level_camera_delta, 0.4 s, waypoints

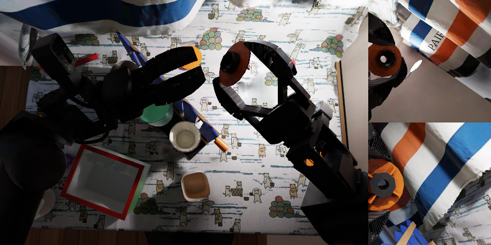R 78 370 163, -66 0 75, -48 77 -42, 81. L 12 350 150, 93 -17 33, 18 -57 -80, 53. Camera 691, -1 99 15, 100 1 0

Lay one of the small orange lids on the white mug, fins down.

R495496497499499502459 L500500500500500500499
